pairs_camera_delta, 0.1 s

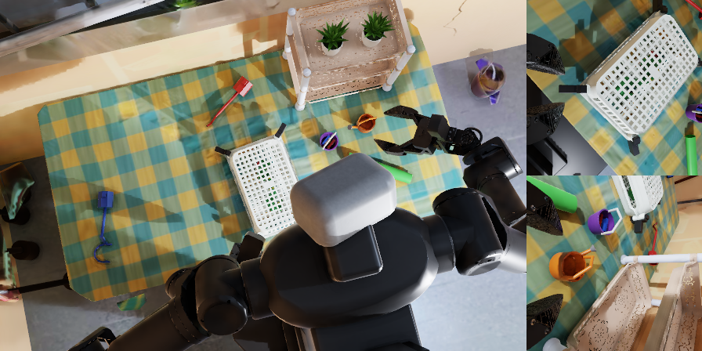R 319 -134 1792, -80 -23 55, 36 -92 14, 75. L -28 192 1681, 19 -29 94, 91 42 -6, 35. Camera 1798, 0 -15 -99

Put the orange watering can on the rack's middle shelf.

R: position x=-23 y=-8 z=+14 rotation rx=+0.0 ry=-0.1 rz=+0.2 grip=+1 | L: position x=+0 y=+0 z=+0 grip=+1
